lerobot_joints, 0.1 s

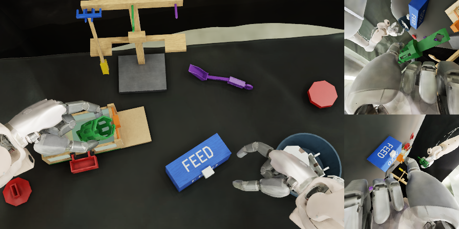R joints 133 -51 -95 128 -20 -45 21, 324 -167 134, 8 79 -61, -89 33 31, 61, tips -54 -63 202, -52 -137 201, -22 -78 97, -3 -80 91, 16 -86 80. L joints 100 -67 -28 100 -57 -1 25, 426 140 240, -19 -79 -58, 97 -24 0, 41, tips -47 72 197, -46 125 198, -25 79 98, -3 80 93, 15 86 83. Camera 169 10 1055, 32 -4 -95, -12 -99 0
{"right_j1.pos": 132.9, "right_j2.pos": -51.3, "right_j3.pos": -94.9, "right_j4.pos": 127.5, "right_j5.pos": -20.2, "right_j6.pos": -44.9, "right_j7.pos": 21.3, "right_grip.pos": 64, "right_thumb_x.pos": -54.0, "right_thumb_y.pos": -62.6, "right_thumb_z.pos": 201.8, "right_index_x.pos": -51.6, "right_index_y.pos": -136.8, "right_index_z.pos": 201.3, "right_middle_x.pos": -21.8, "right_middle_y.pos": -78.4, "right_middle_z.pos": 97.5, "right_ring_x.pos": -2.6, "right_ring_y.pos": -79.9, "right_ring_z.pos": 90.9, "right_little_x.pos": 15.7, "right_little_y.pos": -85.6, "right_little_z.pos": 80.3, "left_j1.pos": 99.9, "left_j2.pos": -67.1, "left_j3.pos": -27.8, "left_j4.pos": 99.5, "left_j5.pos": -56.7, "left_j6.pos": -0.7, "left_j7.pos": 25.3, "left_grip.pos": 42, "left_thumb_x.pos": -47.4, "left_thumb_y.pos": 72.4, "left_thumb_z.pos": 197.1, "left_index_x.pos": -45.9, "left_index_y.pos": 125.2, "left_index_z.pos": 198.0, "left_middle_x.pos": -24.7, "left_middle_y.pos": 78.6, "left_middle_z.pos": 97.6, "left_ring_x.pos": -2.9, "left_ring_y.pos": 80.2, "left_ring_z.pos": 93.5, "left_little_x.pos": 15.0, "left_little_y.pos": 85.5, "left_little_z.pos": 82.9}

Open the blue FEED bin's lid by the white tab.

{"right_j1.pos": 107.5, "right_j2.pos": -59.5, "right_j3.pos": -78.0, "right_j4.pos": 120.7, "right_j5.pos": -24.1, "right_j6.pos": -48.0, "right_j7.pos": 30.5, "right_grip.pos": 63, "right_thumb_x.pos": -54.0, "right_thumb_y.pos": -62.6, "right_thumb_z.pos": 201.8, "right_index_x.pos": -51.6, "right_index_y.pos": -136.8, "right_index_z.pos": 201.3, "right_middle_x.pos": -21.8, "right_middle_y.pos": -78.4, "right_middle_z.pos": 97.5, "right_ring_x.pos": -2.6, "right_ring_y.pos": -79.9, "right_ring_z.pos": 90.9, "right_little_x.pos": 15.7, "right_little_y.pos": -85.6, "right_little_z.pos": 80.3, "left_j1.pos": 99.9, "left_j2.pos": -67.1, "left_j3.pos": -27.8, "left_j4.pos": 99.5, "left_j5.pos": -56.7, "left_j6.pos": -0.7, "left_j7.pos": 25.3, "left_grip.pos": 24, "left_thumb_x.pos": -47.5, "left_thumb_y.pos": 72.2, "left_thumb_z.pos": 197.1, "left_index_x.pos": -45.8, "left_index_y.pos": 124.9, "left_index_z.pos": 198.0, "left_middle_x.pos": -24.7, "left_middle_y.pos": 78.6, "left_middle_z.pos": 97.6, "left_ring_x.pos": -2.9, "left_ring_y.pos": 80.2, "left_ring_z.pos": 93.5, "left_little_x.pos": 15.0, "left_little_y.pos": 85.5, "left_little_z.pos": 82.9}
